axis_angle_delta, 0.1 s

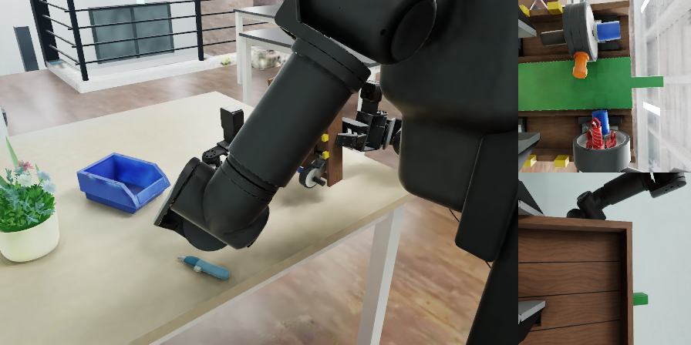R 303 -47 167, 0 98 20, 100 0 -1, 84. L 360 6 154, 0 -99 13, -100 0 0, 96. Camera -322 627 551, 69 -54 -47, -62 -79 0

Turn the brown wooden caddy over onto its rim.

right position: 0.1 0.1 0.5; rotation: 0.70 -0.71 0.03 0.7; gripper: 7.0
left position: 0.0 -1.4 0.1; rotation: -0.01 0.50 -0.86 0.1; gripper: 9.7
